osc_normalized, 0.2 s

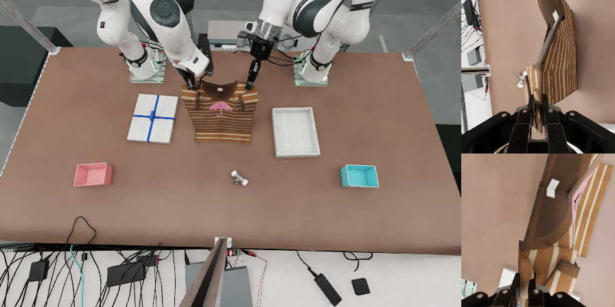R 345 -135 359, -21 -1 -98, 96 21 -20, 13. L 359 94 361, 50 -27 -82, -83 11 -54, 13. Camera 872 33 1034, -31 -1 -95, -2 100 0

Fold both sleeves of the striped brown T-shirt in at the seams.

[-0.152, 0.001, -0.066, -0.004, 0.036, -0.009, 0.99, -0.154, 0.002, -0.077, 0.005, -0.010, 0.008, 1.00]
